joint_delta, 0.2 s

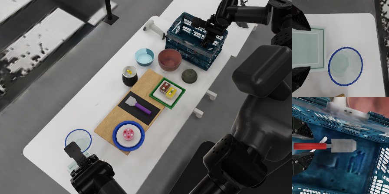R joints -38 -68 52 -79 -59 57 14, 410 -518 80, 21 4 -98, 25 -97 2, 28. L joints -30 59 -32 -86 64 55 2, 522 413 127, 49 -11 -87, -21 -98 0, 76. Camera 91 552 1332, 28 -42 -86, -83 -55 0

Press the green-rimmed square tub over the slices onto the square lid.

R490477488466483526492501 L500500500500500500500459
